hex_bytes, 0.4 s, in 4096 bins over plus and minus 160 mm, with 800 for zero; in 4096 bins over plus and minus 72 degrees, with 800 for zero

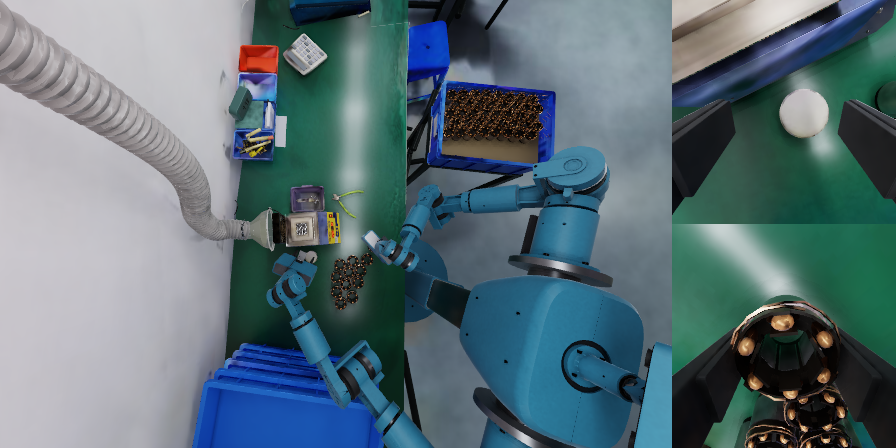R 161 1019 -6, 0 100 1, 67 1 -74, 50. L -133 964 -47, 14 93 34, 92 0 -38, 66. Camera 1075, 0 100 9, 100 0 0

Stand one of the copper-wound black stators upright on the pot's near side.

82F55788B8018007FFE8E80080080080080080015D
